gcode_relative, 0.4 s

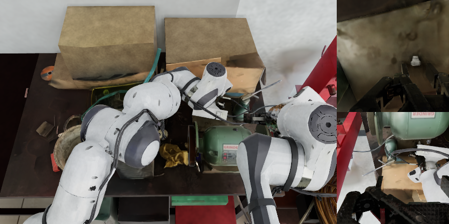R 350 -303 405, 49 1 -87, 2 100 2, 88. L 582 -185 26, 6 -1 -100, 18 98 0, 34. Camera -43 -29 1159, 48 1 -88, 1 -100 -1

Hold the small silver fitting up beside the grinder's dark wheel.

T2 G91 G1 X0.0 Y0.8 Z21.9 A0.0 B0.0 C0.0 S36.0
